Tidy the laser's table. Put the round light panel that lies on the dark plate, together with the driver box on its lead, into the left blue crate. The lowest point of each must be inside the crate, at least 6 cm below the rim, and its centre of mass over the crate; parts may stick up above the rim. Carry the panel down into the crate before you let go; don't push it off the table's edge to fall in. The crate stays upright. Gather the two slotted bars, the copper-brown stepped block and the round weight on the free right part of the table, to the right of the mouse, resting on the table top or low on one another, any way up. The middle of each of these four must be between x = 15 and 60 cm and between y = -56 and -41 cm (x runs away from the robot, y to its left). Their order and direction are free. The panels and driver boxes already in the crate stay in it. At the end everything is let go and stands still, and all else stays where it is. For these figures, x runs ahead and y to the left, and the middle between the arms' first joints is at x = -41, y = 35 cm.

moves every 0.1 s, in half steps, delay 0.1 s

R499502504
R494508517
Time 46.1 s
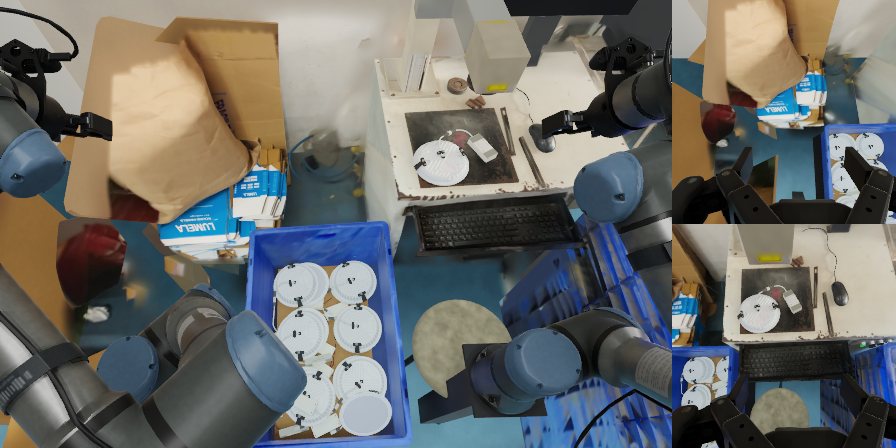C560 R610649385498589546600500504088 L386646379497588548600501504087

R485516533502498500500
R479526552504496501500
R471536567504494501500
R467548581506494501500
R463558590506494501500
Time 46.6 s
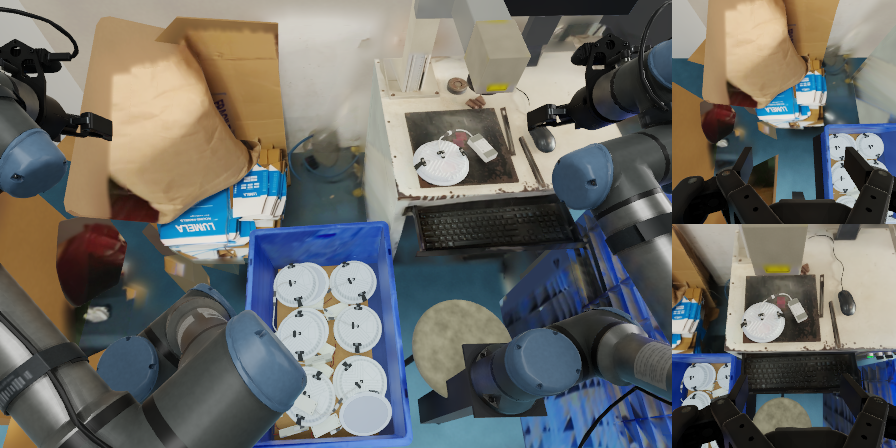C560 R606653395496587548600501507088 L386646379497588548600501504087

R460568595508492502500
R459578599505492503500
R459588597507492504500
R460596595508492502500
R461604589510490500500
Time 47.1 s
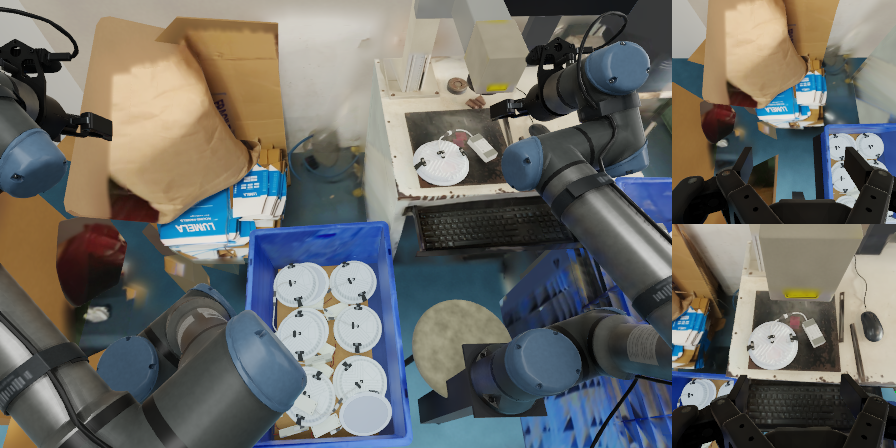C560 R597670417491584553599502513088 L386646379497588548600501504087

R463610583510490502500
R465614574510490502500
R470616563510490502500
R475614551510490500500
R478612540510490502500
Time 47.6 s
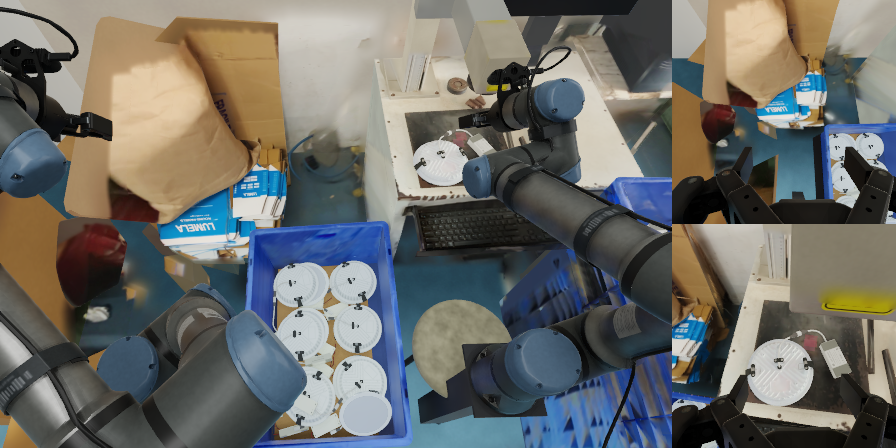C560 R589695435486579559598502520088 L386646379497588548600501504087

R482608531510492500500
R487604519508492500500
R489596512508492500500
R491588504508492502500
R494578499508492502500
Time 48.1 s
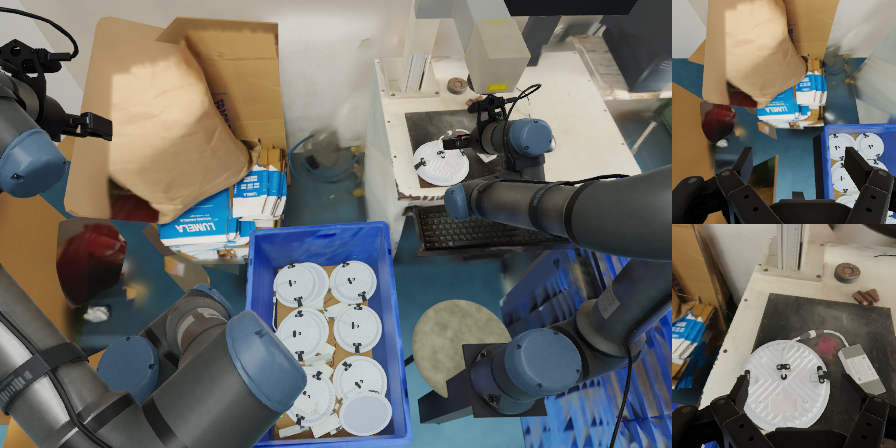C560 R585718440481574564596501527088 L386646379497588548600501504087

R498566493506494500500
R500554492506494500500
R500544492504496499500
R500534494
R499520496
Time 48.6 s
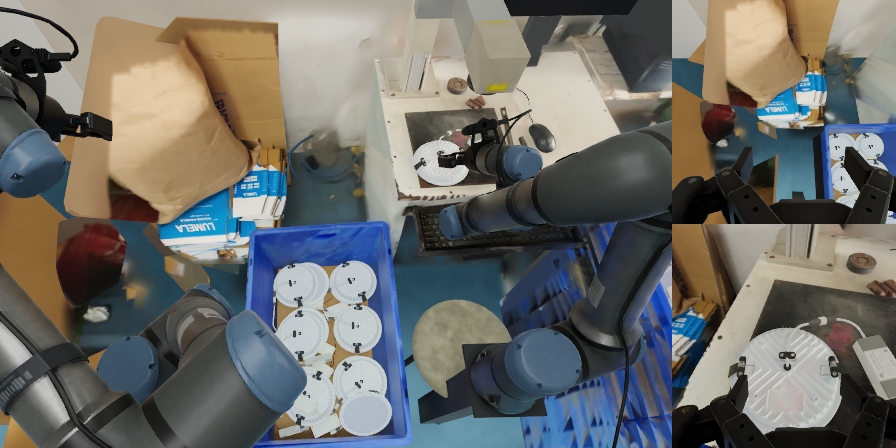C560 R585731439478571567595500532088 L386646379497588548600501504087

R499510498
hold
hold
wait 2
R492508525
R472524569502502500500
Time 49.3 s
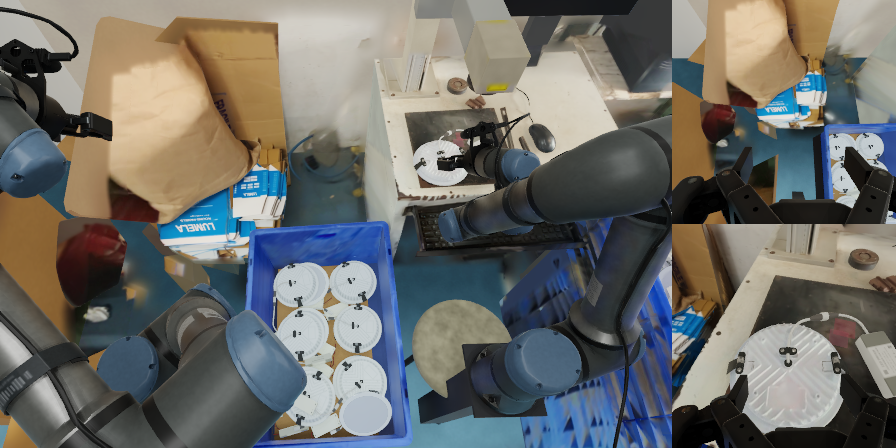C560 R584733439478571567595500532088 L386646379497588548600501504087

R466532588
R475522558
R494506517
hold
hold
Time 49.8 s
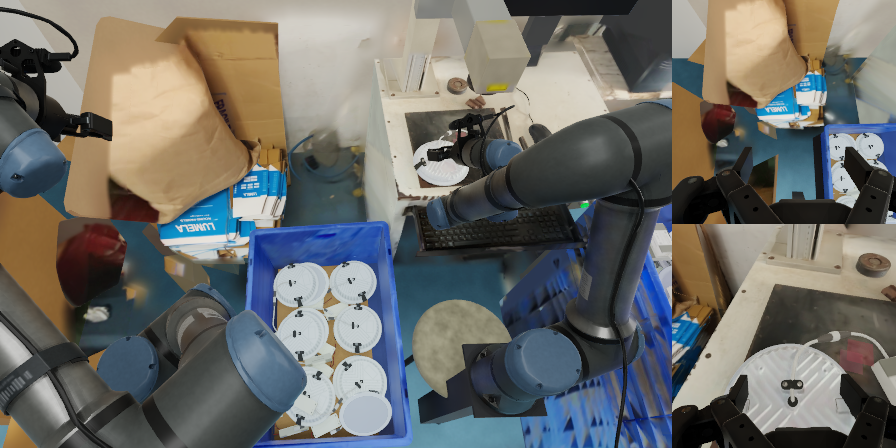C560 R580738451478571567595500531088 L386646379497588548600501504087

hold
R500500502500500500460
R499502504500500500460
R499502506500500500460
R499504506500498500469
R499504504500498500484
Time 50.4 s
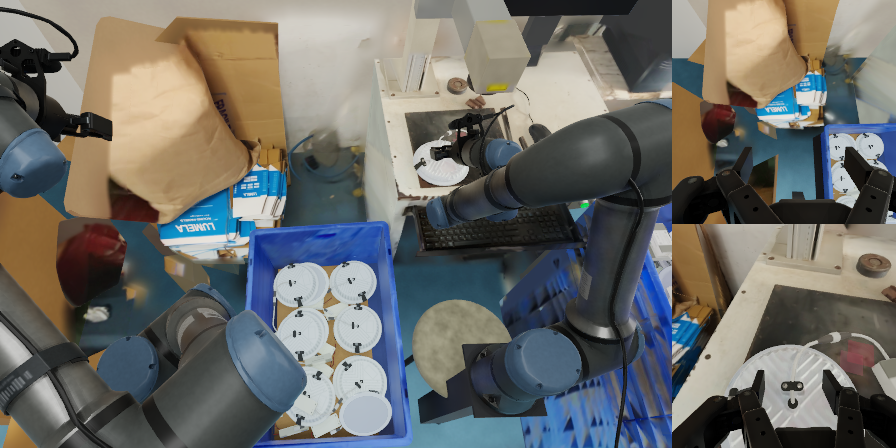C560 R580738451478571567595500531053 L386646379497588548600501504087

R499506504500498500495
R500504502
R500504502
R500504500
R500508500
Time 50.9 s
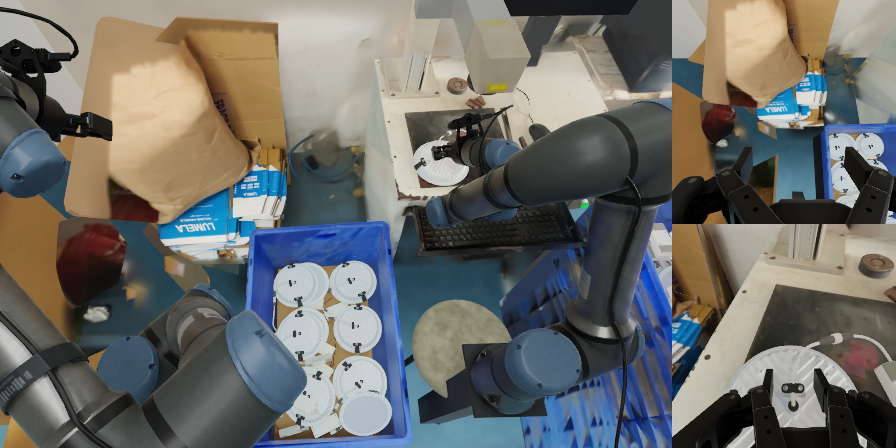C560 R579738452478571567595500532042 L386646379497588548600501504087

R500508500
R500508500
R500506500
R500506500
R500506500
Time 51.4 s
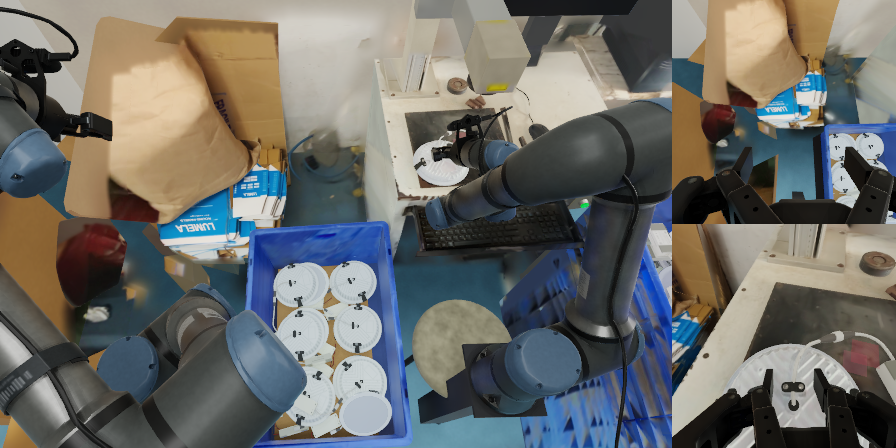C560 R579740452478571567595500532042 L386646379497588548600501504087

R500508500
R500508500
R500508500
R500506500
R500508500
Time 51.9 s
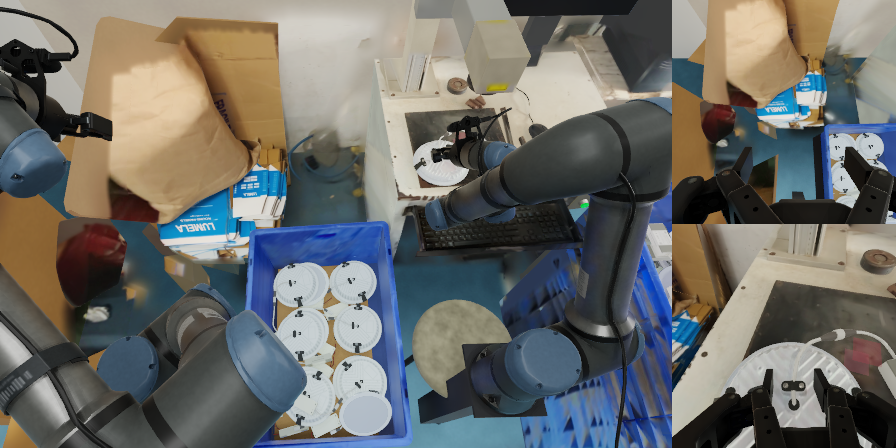C560 R579741452478570567595500532042 L386646379497588548600501504087

R500500500
hold
R500498498
hold
hold
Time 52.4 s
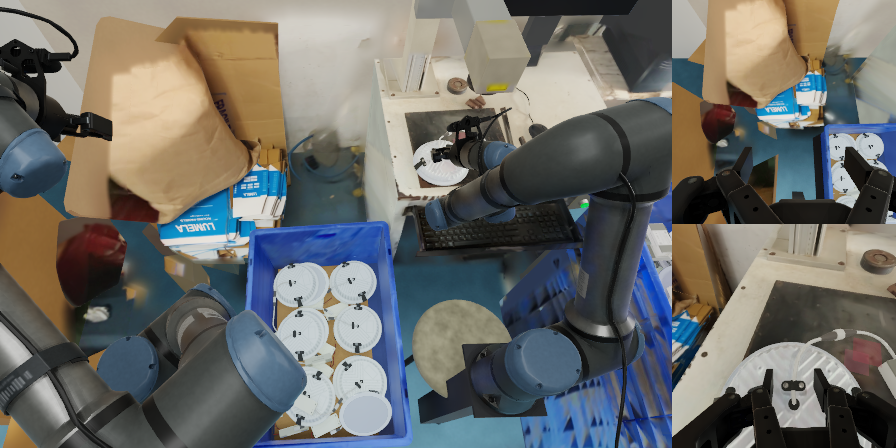C560 R579741452478571567595500532042 L386646379497588548600501504087

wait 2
R500500500
R500502500
R500502500502500500460
R500502500502500500460
R500504500500500500460
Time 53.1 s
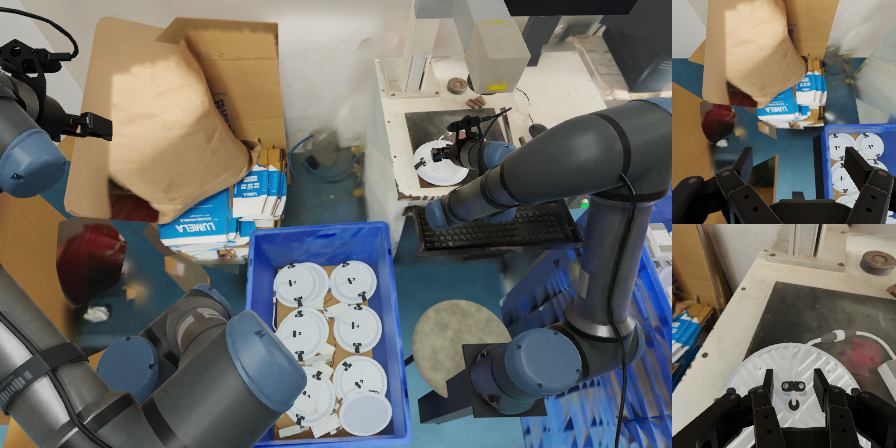C560 R579740452477570568595500532035 L386646379497588548600501504087

R500504500500500500473
R500504500498500500476
R500504500500500500476
R500504500498500500476
hold
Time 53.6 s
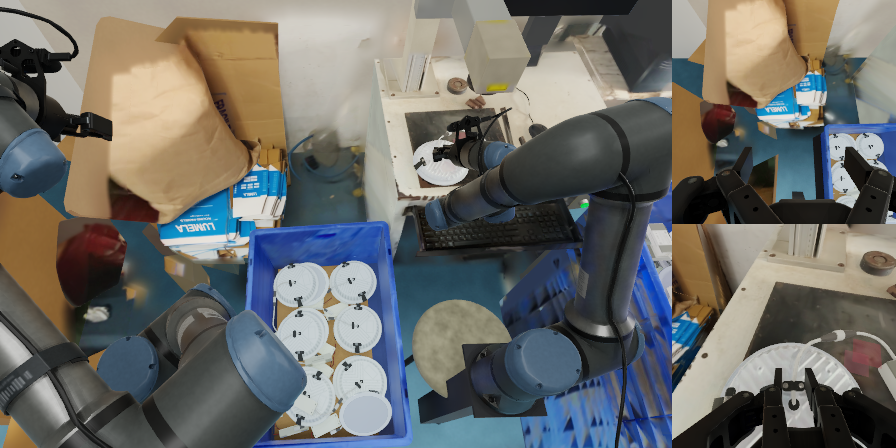C560 R579740452477570568595500532024 L386646379497588548600501504087

hold
hold
hold
R500474461500504500490
R497444421500508500490
